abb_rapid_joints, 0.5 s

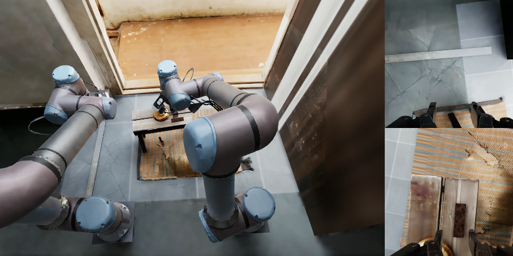R joints 108 -72 108 -125 -91 -82, 480 15 84, 0 0 -100, -98 -18 0, 39. L joints 83 -95 124 -119 -89 91, 419 362 142, 0 0 -100, 99 -14 0, 52. Camera -153 -41 1055, 49 -3 -87, -6 -100 0
T_ROB_R: MoveAbsJ [108.1,-72.0,107.5,-124.8,-90.5,-81.6], vmax, fine, tool0;
T_ROB_R: g_MoveTo 39.4;
T_ROB_L: MoveAbsJ [82.6,-95.2,124.0,-119.1,-89.5,91.4], vmax, fine, tool0;
T_ROB_L: g_MoveTo 51.5;

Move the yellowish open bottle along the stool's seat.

T_ROB_R: MoveAbsJ [114.0,-66.5,94.6,-117.7,-90.6,-91.8], vmax, fine, tool0;
T_ROB_R: g_MoveTo 70.0;
T_ROB_L: g_MoveTo 51.7;
